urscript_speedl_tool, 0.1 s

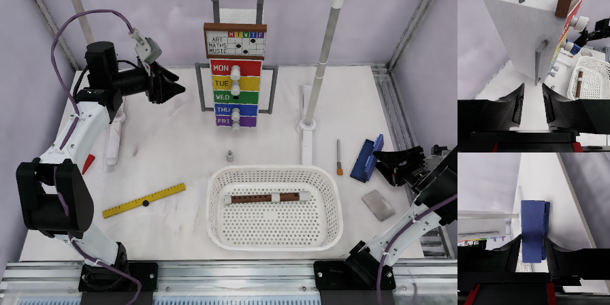R 435 896 504, -33 31 89, 36 91 -18, 50. L -148 662 607, 87 20 46, 47 0 -88, 38. Camera 944, -2 86 51, 100 2 0

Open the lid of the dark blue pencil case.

speedl(in_tool([0.000, 0.000, 0.000, -0.03, -0.01, -0.04]), a=5) # right
rq_move(234) # right
speedl(in_tool([0.000, 0.000, 0.000, 0.00, 0.00, 0.00]), a=5) # left
rq_move(146) # left
